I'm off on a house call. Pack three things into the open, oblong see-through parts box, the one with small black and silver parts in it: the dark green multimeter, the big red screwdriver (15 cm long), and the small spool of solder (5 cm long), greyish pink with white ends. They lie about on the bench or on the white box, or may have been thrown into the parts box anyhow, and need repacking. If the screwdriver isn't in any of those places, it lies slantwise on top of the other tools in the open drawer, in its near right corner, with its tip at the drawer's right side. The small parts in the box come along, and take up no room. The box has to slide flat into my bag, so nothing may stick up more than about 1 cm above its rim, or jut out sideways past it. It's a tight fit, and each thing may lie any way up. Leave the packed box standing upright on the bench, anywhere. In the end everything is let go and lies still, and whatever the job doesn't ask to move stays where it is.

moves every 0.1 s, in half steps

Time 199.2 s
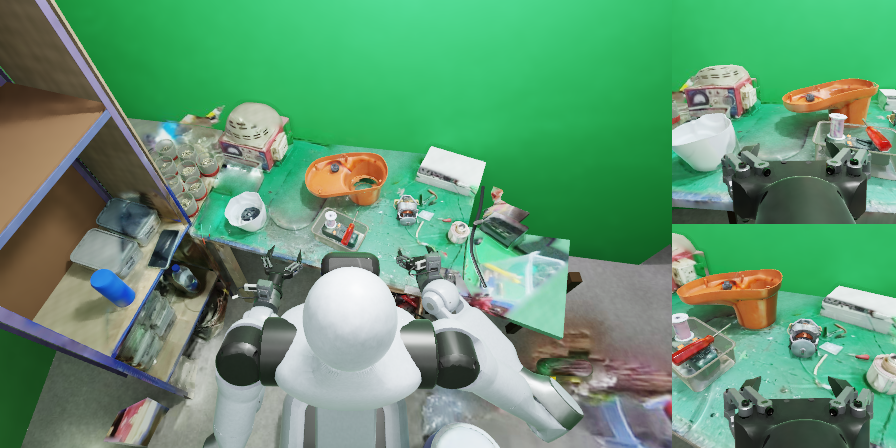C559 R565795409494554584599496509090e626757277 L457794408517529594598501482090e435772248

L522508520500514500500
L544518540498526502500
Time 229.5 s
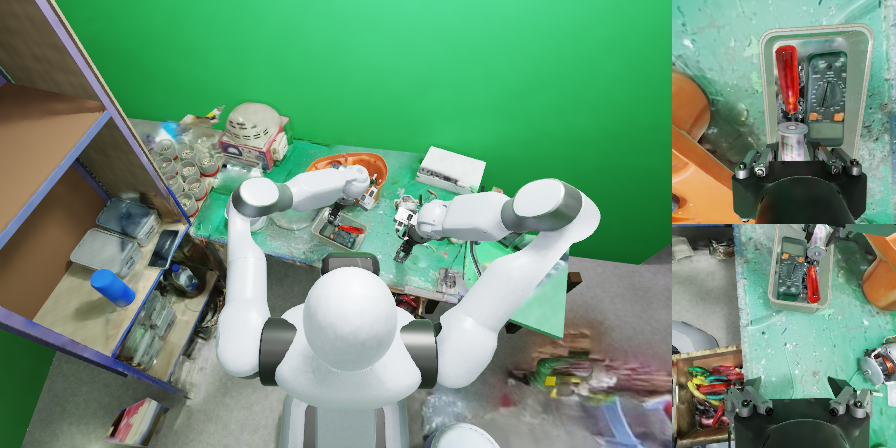C559 R552795409478594525540485591089e605652351 L495809451473595519451503413039e446700388

L500516500
L500514498
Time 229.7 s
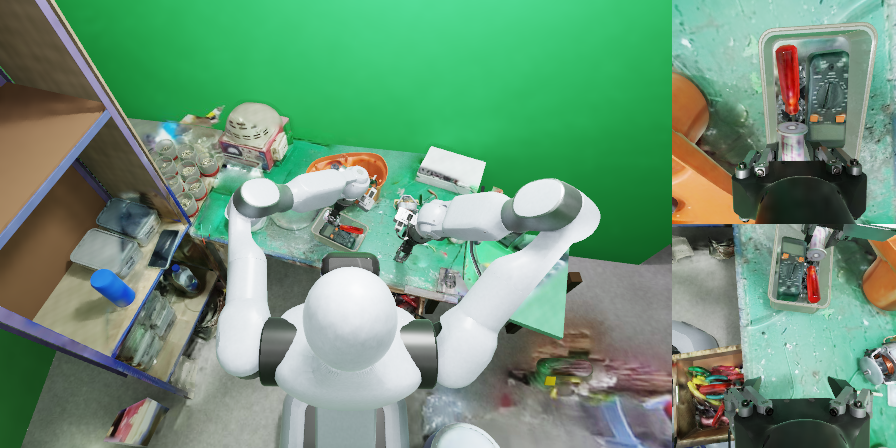C559 R552795409478594525540485591089e605652351 L495810451473595519451503413039e446701388

L500512498
L498508498500500500514
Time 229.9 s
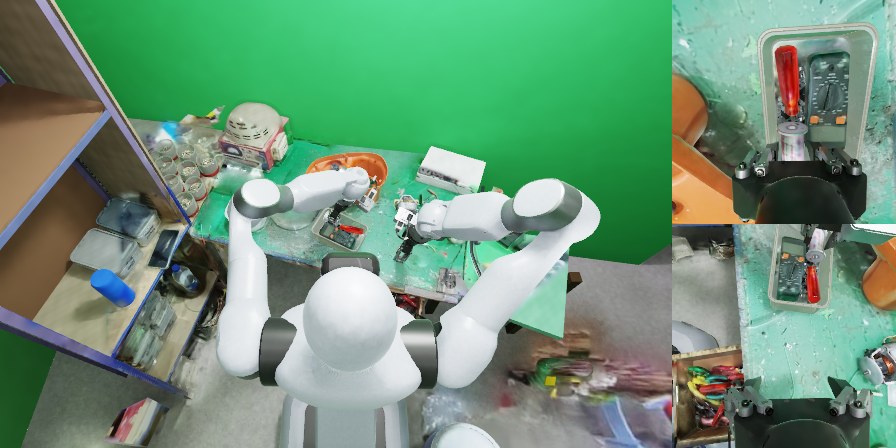C559 R552795409478594525540485591089e605652351 L495811451473595519450503413039e446701388

L498504500500500500507
L498502500500500500506
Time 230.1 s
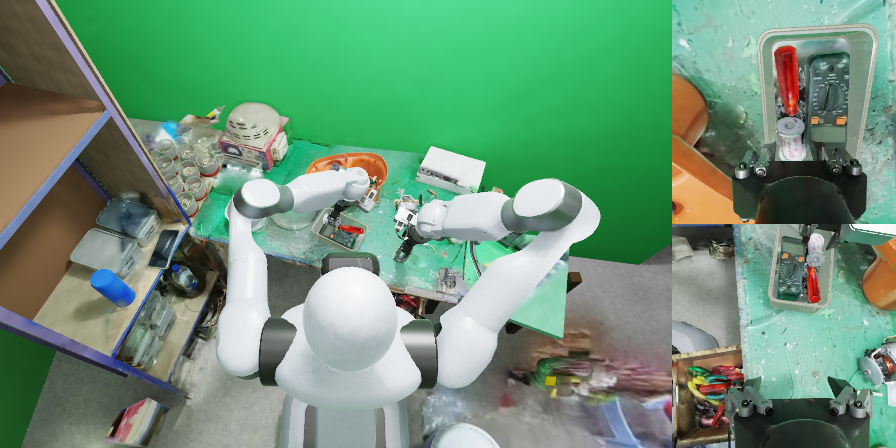C559 R552795409478594525540485591089e605652351 L495811451473595519450503413046e446701388

hold
hold
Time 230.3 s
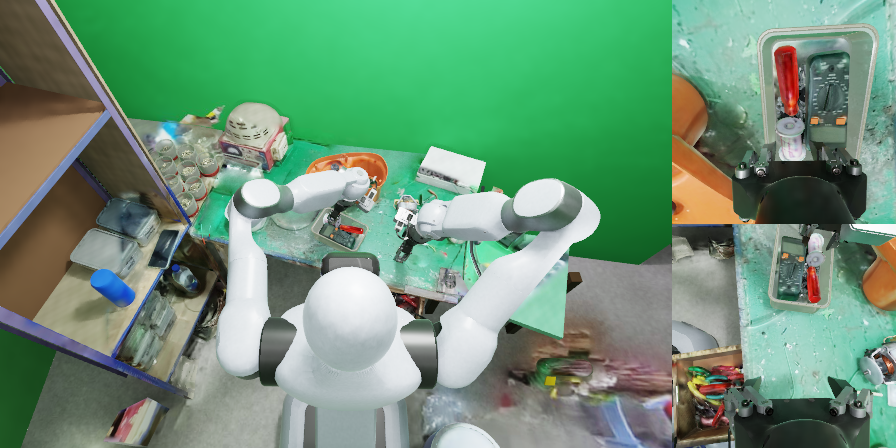C559 R552795409478594525540485591089e605652351 L495811451473595519450503413046e446701388

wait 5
L496466498
L492430499
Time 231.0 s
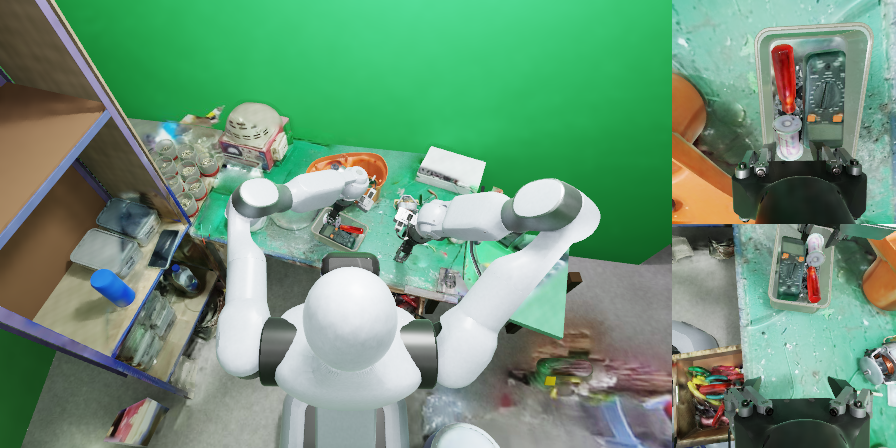C559 R552795409478594525540485591089e605652351 L493808450473595519450503413046e445699388

L468430505495500490540
L448454507491500485540
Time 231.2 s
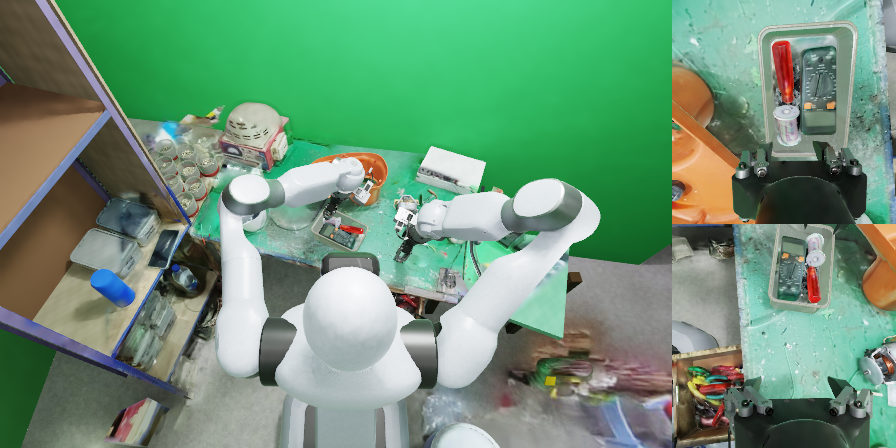C559 R552795409478594525540485591089e605652351 L490802451477596516450503413065e439695387

L434472506491498485534
L442474503491500485515
